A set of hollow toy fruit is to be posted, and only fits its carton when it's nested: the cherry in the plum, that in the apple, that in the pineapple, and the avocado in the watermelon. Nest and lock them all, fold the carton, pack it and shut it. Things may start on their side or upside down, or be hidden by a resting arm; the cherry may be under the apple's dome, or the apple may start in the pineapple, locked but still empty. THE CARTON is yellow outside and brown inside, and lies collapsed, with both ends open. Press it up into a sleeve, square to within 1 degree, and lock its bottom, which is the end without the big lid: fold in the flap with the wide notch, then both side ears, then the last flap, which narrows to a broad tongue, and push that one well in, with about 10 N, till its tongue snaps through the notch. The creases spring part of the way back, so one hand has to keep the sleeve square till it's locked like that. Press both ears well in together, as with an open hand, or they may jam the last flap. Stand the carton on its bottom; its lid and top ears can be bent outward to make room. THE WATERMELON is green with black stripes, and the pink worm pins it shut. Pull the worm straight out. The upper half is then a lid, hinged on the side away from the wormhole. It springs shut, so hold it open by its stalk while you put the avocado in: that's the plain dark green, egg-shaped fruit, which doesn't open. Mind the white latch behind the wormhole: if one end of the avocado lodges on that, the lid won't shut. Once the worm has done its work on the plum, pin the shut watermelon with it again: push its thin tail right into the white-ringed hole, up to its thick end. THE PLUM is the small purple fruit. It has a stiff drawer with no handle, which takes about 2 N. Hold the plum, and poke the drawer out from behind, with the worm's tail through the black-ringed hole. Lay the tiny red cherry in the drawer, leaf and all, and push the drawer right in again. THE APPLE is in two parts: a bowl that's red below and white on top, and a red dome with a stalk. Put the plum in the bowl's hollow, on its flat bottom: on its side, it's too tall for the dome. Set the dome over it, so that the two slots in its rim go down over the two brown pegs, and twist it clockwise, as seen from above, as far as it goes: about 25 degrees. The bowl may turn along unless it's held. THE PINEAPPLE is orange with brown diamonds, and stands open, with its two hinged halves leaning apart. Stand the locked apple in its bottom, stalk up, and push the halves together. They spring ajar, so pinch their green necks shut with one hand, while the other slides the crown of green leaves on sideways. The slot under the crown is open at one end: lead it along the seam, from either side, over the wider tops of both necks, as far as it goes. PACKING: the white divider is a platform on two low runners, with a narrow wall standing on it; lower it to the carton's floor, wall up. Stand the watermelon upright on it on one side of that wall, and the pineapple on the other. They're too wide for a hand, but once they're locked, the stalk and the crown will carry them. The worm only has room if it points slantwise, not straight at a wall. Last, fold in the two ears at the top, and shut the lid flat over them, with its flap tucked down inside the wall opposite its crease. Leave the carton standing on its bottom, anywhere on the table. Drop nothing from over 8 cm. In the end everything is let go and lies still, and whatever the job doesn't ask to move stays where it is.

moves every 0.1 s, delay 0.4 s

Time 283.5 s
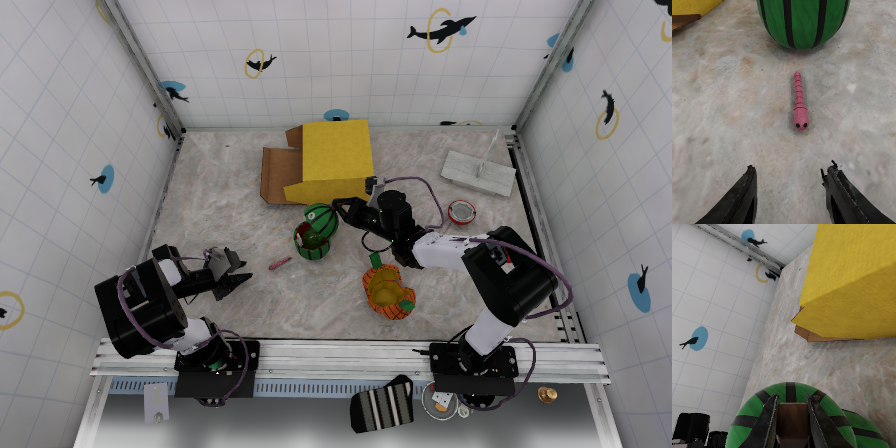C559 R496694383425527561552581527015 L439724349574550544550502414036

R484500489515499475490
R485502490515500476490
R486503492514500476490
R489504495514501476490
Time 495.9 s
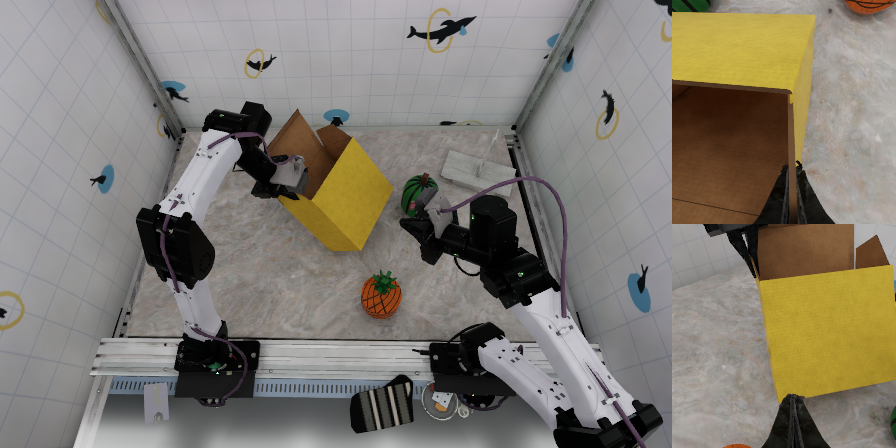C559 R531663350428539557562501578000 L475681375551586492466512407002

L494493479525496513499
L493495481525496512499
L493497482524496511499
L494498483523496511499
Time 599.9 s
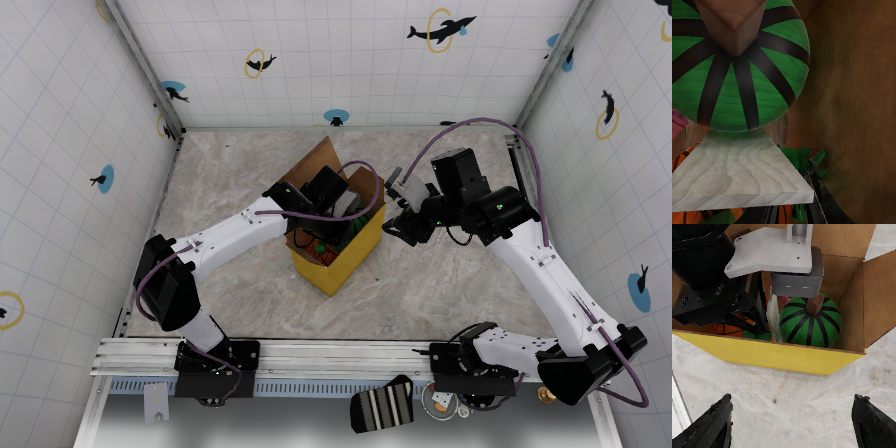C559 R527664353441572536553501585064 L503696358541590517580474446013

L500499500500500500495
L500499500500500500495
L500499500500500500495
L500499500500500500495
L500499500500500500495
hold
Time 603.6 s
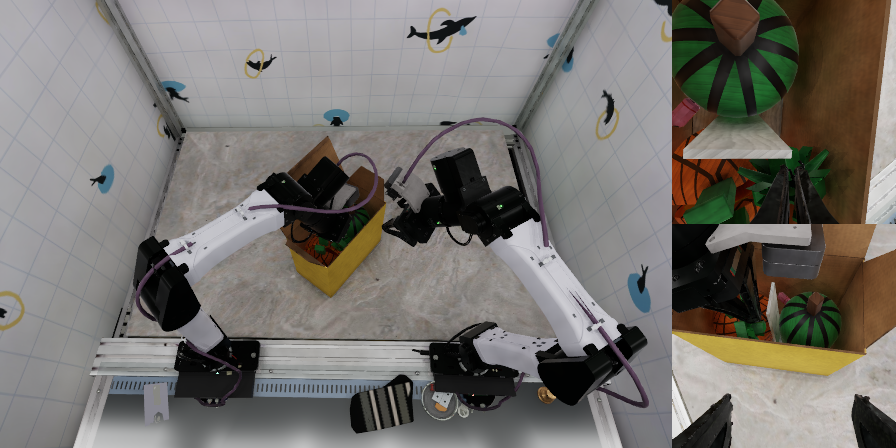C559 R527664353441572536553501585064 L502689357540590516580474446004

L494485494498500502500
L495480495
L494479494
L493482493497500503500
L493479493497500503500
L495477494497500503500
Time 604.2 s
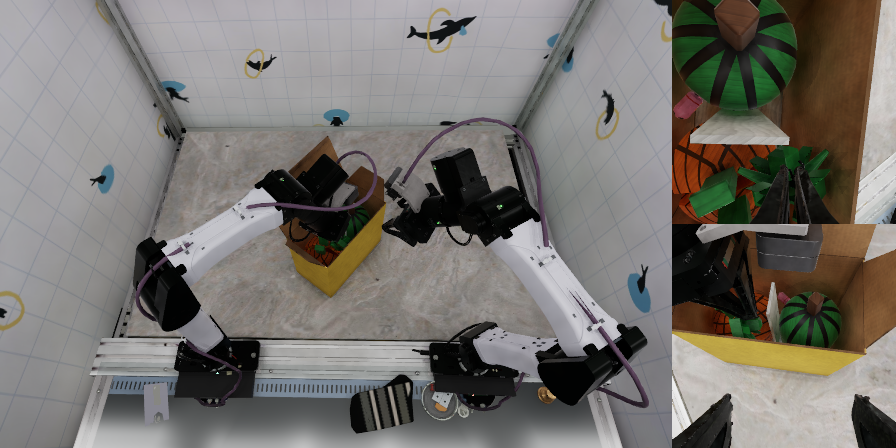C559 R527664353441572536553501585064 L501686356539591515581474447004

L497476500500498502500
L498476506502496501500
L487476498505493500500
L476476489508491499500
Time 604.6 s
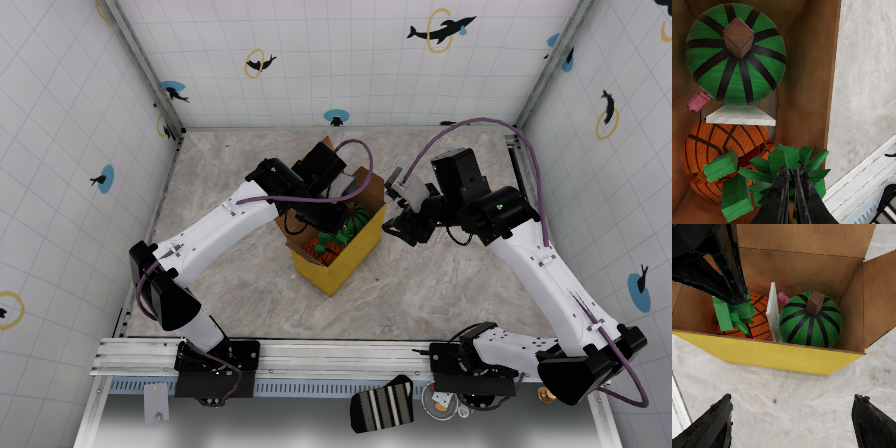C559 R527664353441572536553501585064 L500678355540590516580474446004

L463475480511487499500
L454470476514484498500
L453469476516483497500
L454473479516483498500
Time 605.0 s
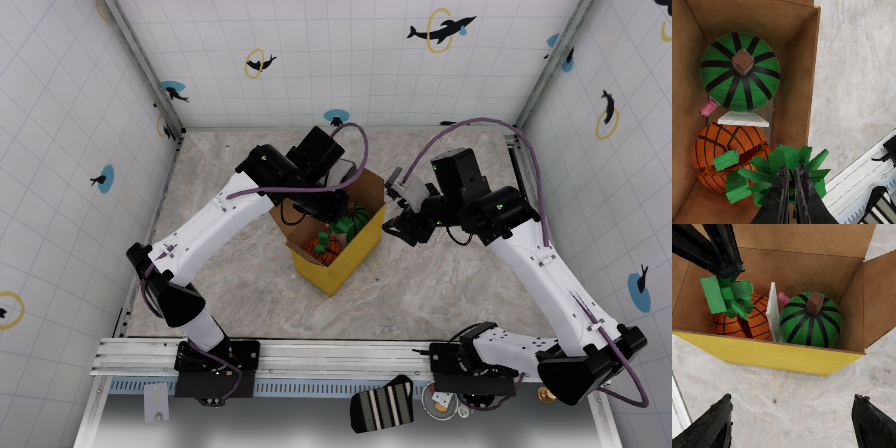C559 R527664353441572536553501585064 L500667356541589521582475448004

L456481484515483499500
L456484488514482499500
L463490494511483500500
L461493498513482500500
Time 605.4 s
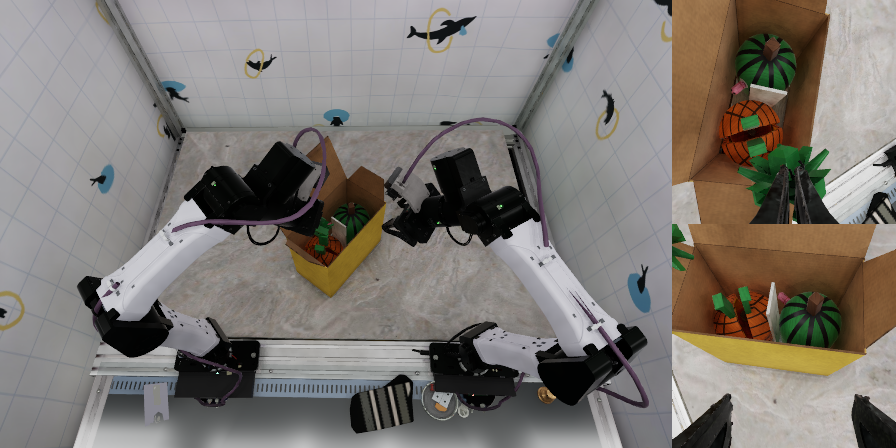C559 R527664353441572536553501585064 L488655347542582538586478454004

L457496501515480500500
L465500502512483500500
L462501508512481502500
L459506513512478505500
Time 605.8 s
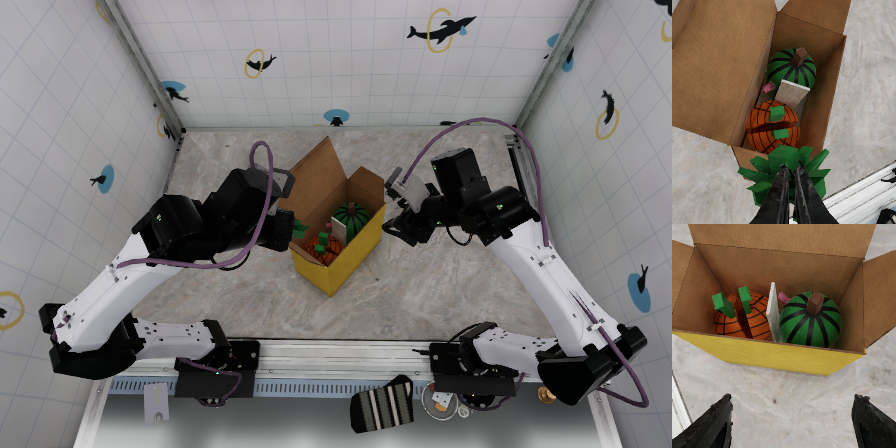C559 R527664353441572536553501585064 L477648341539574554591480463004

L456518518511476509500
L455522521510475510500
L463518519509480508500
L466517523510480507500
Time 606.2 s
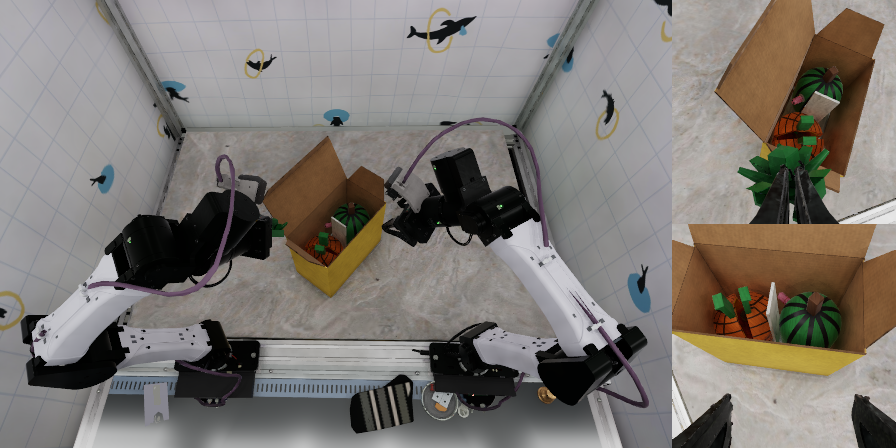C559 R527664353441572536553501585064 L467647341530567567595483474004

L469518527512481505500
L475514526511484504500
L475514527512484504500
L476514528512485505500
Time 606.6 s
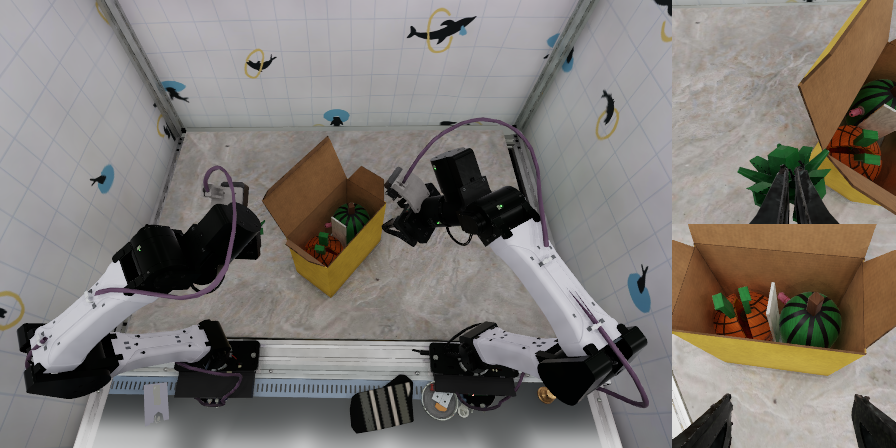C559 R527664353441572536553501585064 L455654345510565575600494492004

L476515524511486505500
L475515525511486506500
L474515526512485506500
L475514524511486506500
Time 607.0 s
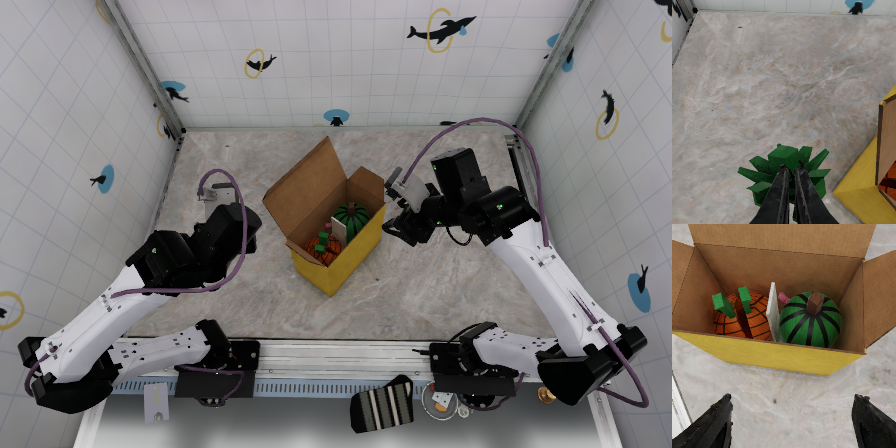C559 R527664353441572536553501585064 L447661351493561579600499509004

L474515524511486507500
L472515525512485507500
L474514522511486507500
L473514523511485507500
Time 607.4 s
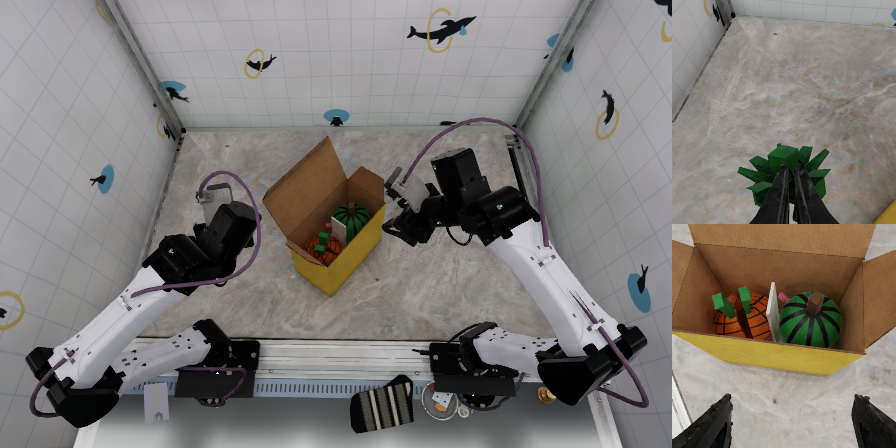C559 R527664353441572536553501585064 L439668357478556580597504523004

L472515525512484508500
L473515523510485508500
L472517522510485508500
L471515523512484508500
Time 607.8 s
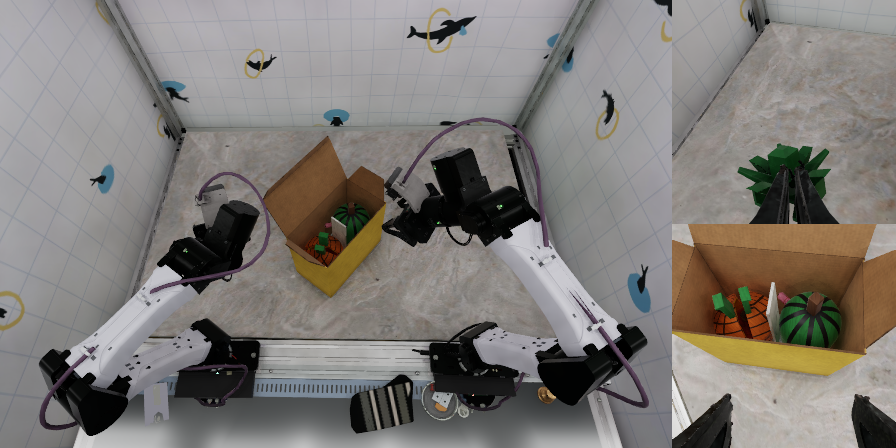C559 R527664353441572536553501585064 L432675363464550579593508537004

L473514520511485507500
L471515520511485508500
L470514521512484508500
L471513517511485508500
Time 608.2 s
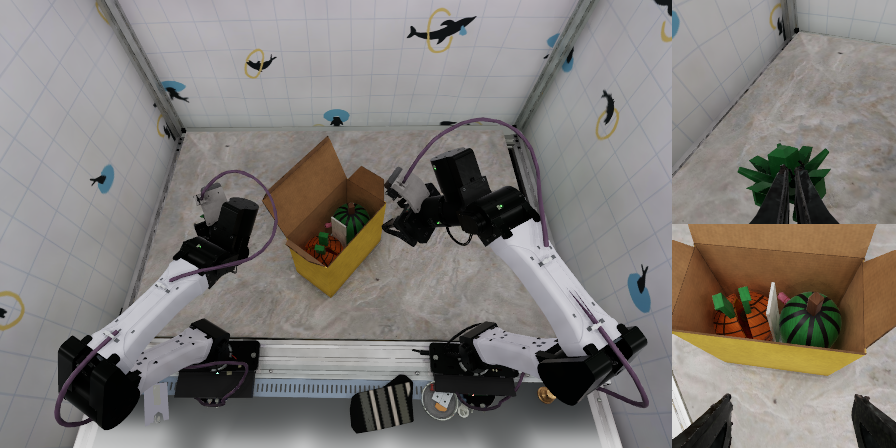C559 R527664353441572536553501585064 L426681369452544576587512548004

L470515516511484508500
L469513516512483508500
L471512513511484507500
L469514512511483508500
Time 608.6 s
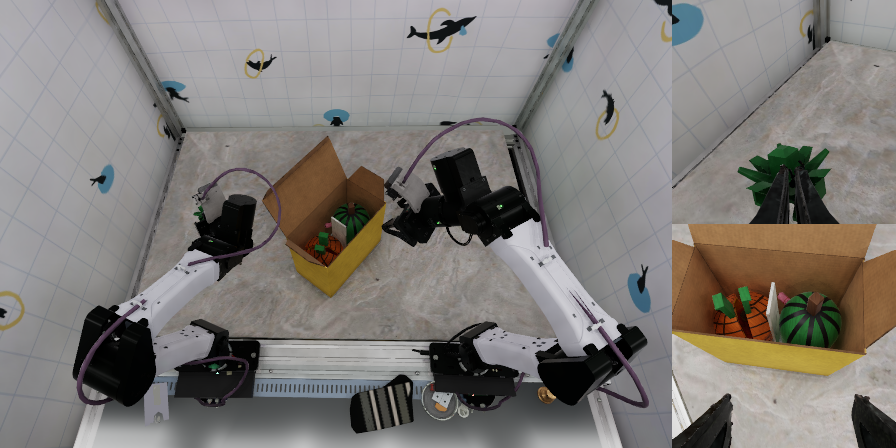C559 R527664353441572536553501585064 L417690376438536570577515561004

L468514512511483509500
L470513509510484508500
L470514509510484508500
L470511510511483508500
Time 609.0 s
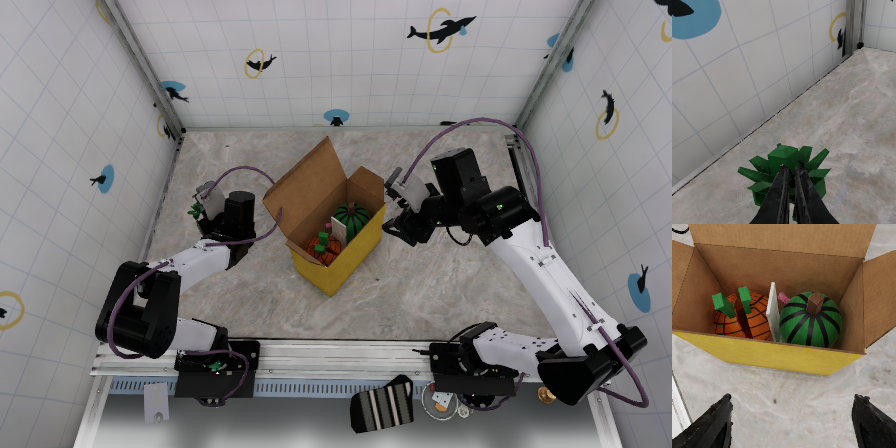C559 R527664353441572536553501585064 L410697383427528562567517572004

L472510510510484507500
L475507511512485506500
L479503509513487505500
L483502505511489504500
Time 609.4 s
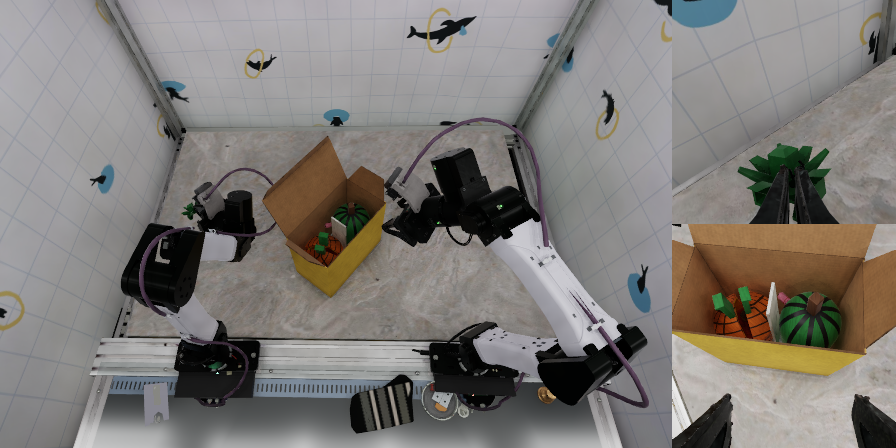C559 R527664353441572536553501585064 L402707387417521552556519581004

L487504499508492503500
L491504495507494503500
L493506494505496502500
L493507494502496502500
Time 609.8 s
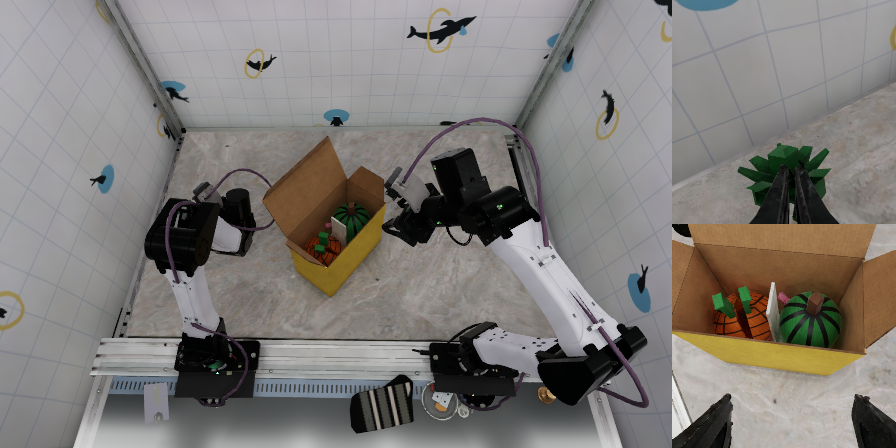C559 R527664353441572536553501585064 L396713393411514543545517588004

L493505493501496501500
L493507493500496502500
L493509493500496502500
L493510493499496502500
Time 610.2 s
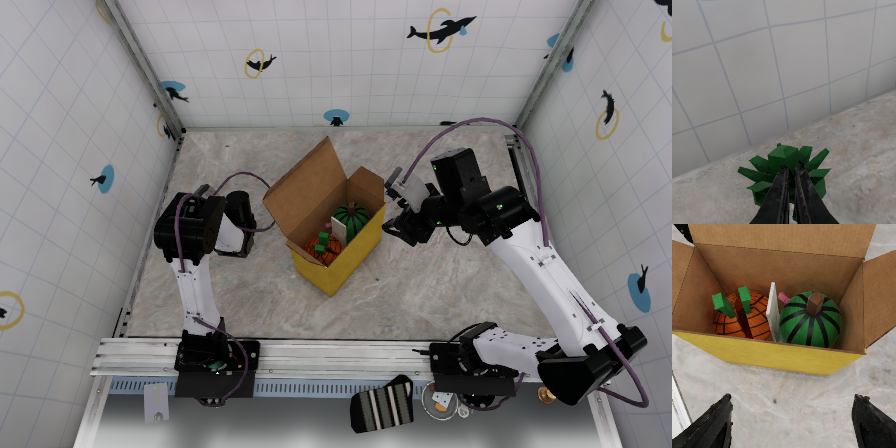C559 R527664353441572536553501585064 L395716394410510542543514589004

L493508492499496501500
L494503493500497501500
L494501493501497501500
L494502493500497501500
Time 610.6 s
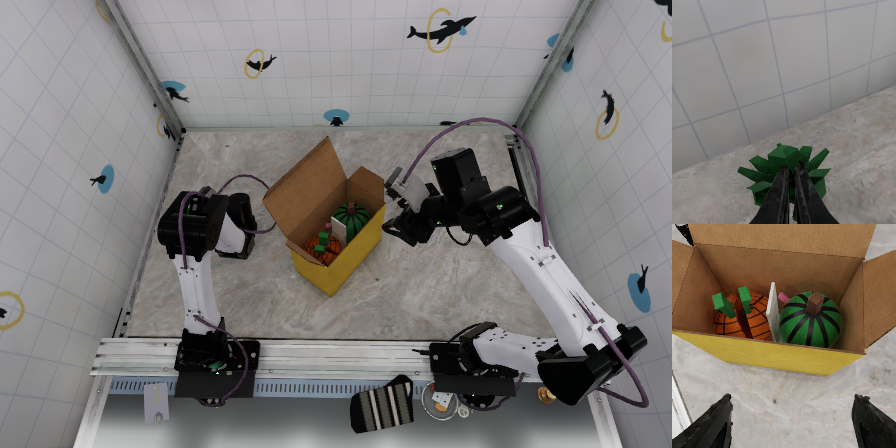C559 R527664353441572536553501585064 L394719394410510541543515589004

L493502493500496501500
L493502493500497501500
L494502493500497501500
L495502493500497501500
L497501494
L498501495
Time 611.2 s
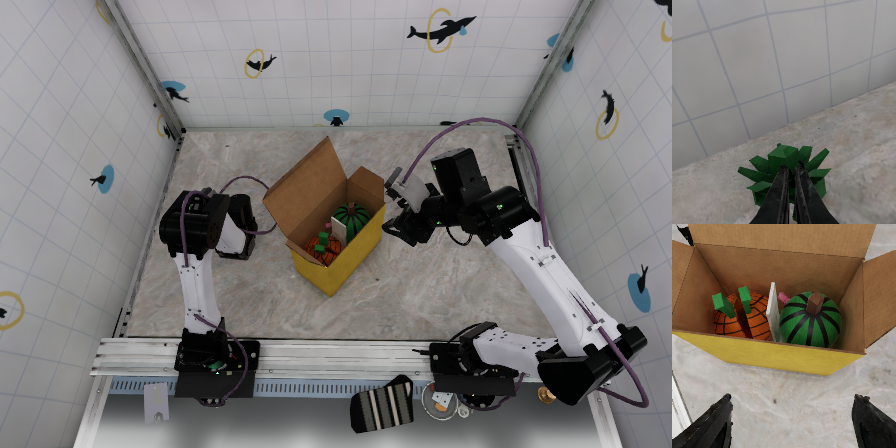C559 R527664353441572536553501585064 L394719393409510541542515589004

L499501496
L499502497
L500502497
L500502498
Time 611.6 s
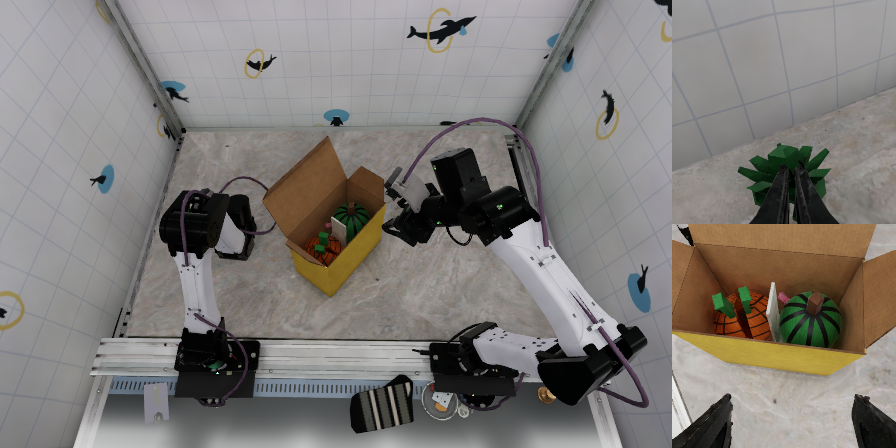C559 R527664353441572536553501585064 L393719393408510539540514591004

hold
hold
hold
hold
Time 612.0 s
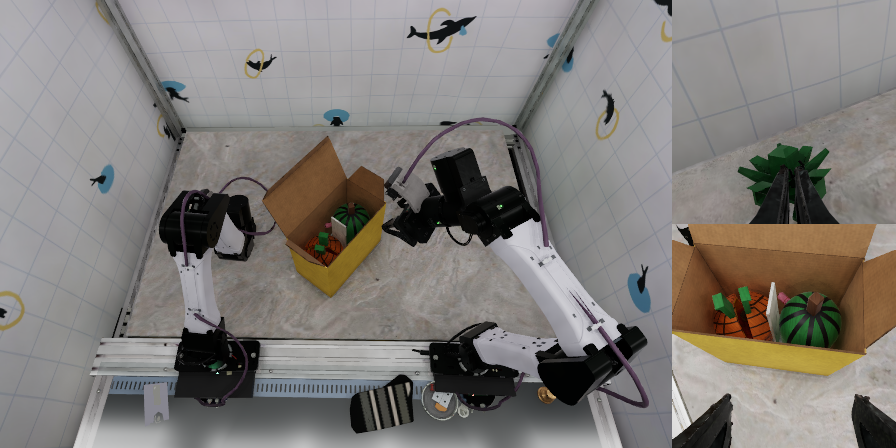C559 R527664353441572536553501585064 L393719392408509538539515591004

L500502501
L500504501501500500500
L500506501
L500506501
L500504502
L501504503
L501505502
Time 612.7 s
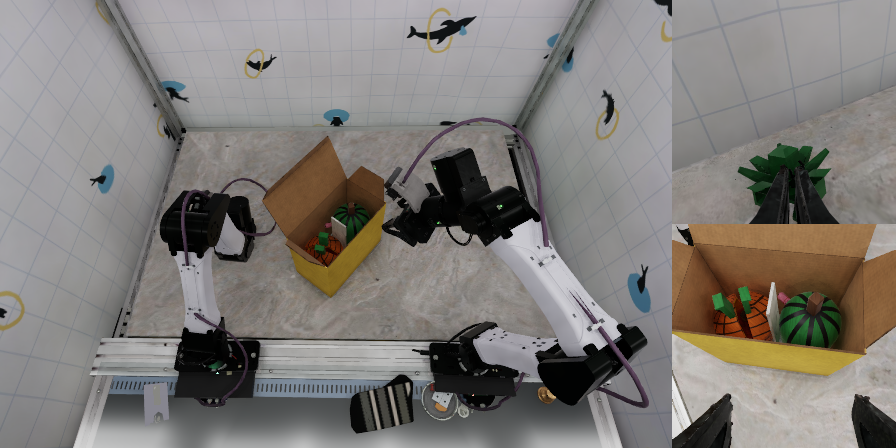C559 R527664353441572536553501585064 L393720392408510538539516591004

L500505503501500500500
L501502503
L501499504
L501498504
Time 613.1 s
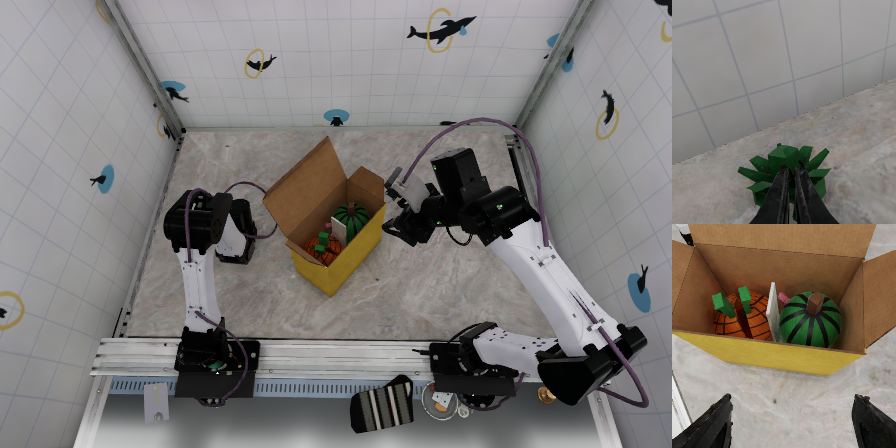C559 R527664353441572536553501585064 L393724391408510538539516590004

L501498504
L501498504
L501498504
L501498504
